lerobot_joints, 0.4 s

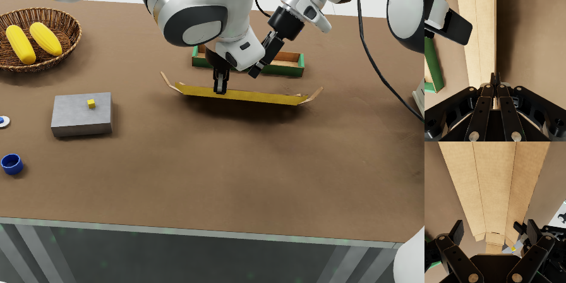R joints 13 29 -2 -96 40 100 97, 545 -113 83, -39 52 -76, -87 5 49, 87. L joints -17 20 -32 -110 28 134 32, 490 -43 76, 21 -1 -98, -98 6 -21, 4. Camera -246 -17 721, 66 -1 -75, 3 -100 4
{"right_j1.pos": 12.7, "right_j2.pos": 28.7, "right_j3.pos": -2.2, "right_j4.pos": -95.8, "right_j5.pos": 39.6, "right_j6.pos": 100.1, "right_j7.pos": 97.3, "right_grip.pos": 100, "left_j1.pos": -17.2, "left_j2.pos": 20.3, "left_j3.pos": -31.5, "left_j4.pos": -110.2, "left_j5.pos": 27.9, "left_j6.pos": 133.6, "left_j7.pos": 32.0, "left_grip.pos": 4}

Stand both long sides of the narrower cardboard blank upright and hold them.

{"right_j1.pos": 12.7, "right_j2.pos": 29.7, "right_j3.pos": -2.1, "right_j4.pos": -95.8, "right_j5.pos": 39.6, "right_j6.pos": 100.7, "right_j7.pos": 96.9, "right_grip.pos": 100, "left_j1.pos": -16.2, "left_j2.pos": 23.4, "left_j3.pos": -31.8, "left_j4.pos": -108.0, "left_j5.pos": 22.8, "left_j6.pos": 130.2, "left_j7.pos": 36.9, "left_grip.pos": 0}
